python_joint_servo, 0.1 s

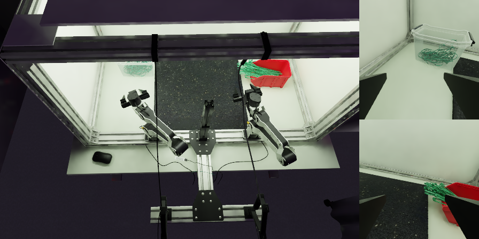R joints 25 14 7 -5 17 -4, 242 -242 187, 97 12 -22, 15 -98 14, 88. L joints 44 25 19 -19 18 7, 214 416 189, 84 36 -41, 40 -92 2, 88. Camera -579 154 1389, 46 -1 -89, -2 -100 0
right.servo_j([0.431, 0.242, 0.122, -0.090, 0.300, -0.077])
right.gripper.move(0.088)
left.servo_j([0.763, 0.431, 0.323, -0.332, 0.321, 0.117])
left.gripper.move(0.088)

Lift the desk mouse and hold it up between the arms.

right.servo_j([0.516, 0.306, 0.148, -0.104, 0.333, -0.056])
left.servo_j([0.950, 0.551, 0.389, -0.403, 0.394, 0.201])
